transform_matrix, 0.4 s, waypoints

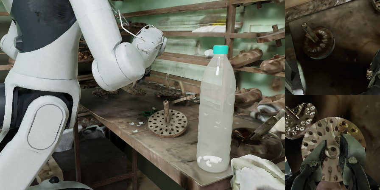R 333 42 120, 15 75 -64, 81 -46 -35, 17. L 356 347 208, 78 -22 -58, -27 -96 0, 120. Camera -205 -962 313, 48 85 -23, 87 -49 0
right matrix: 0.562 0.813 0.152 0.333 0.469 -0.465 0.751 0.042 0.682 -0.350 -0.642 0.120; gripper: 0.017
left matrix: 0.558 -0.271 0.784 0.356 -0.159 -0.963 -0.219 0.347 0.814 -0.003 -0.581 0.208; gripper: 0.120

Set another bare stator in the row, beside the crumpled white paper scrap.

right matrix: 0.713 0.516 0.475 0.395 0.162 -0.780 0.605 -0.093 0.682 -0.354 -0.639 0.143; gripper: 0.000
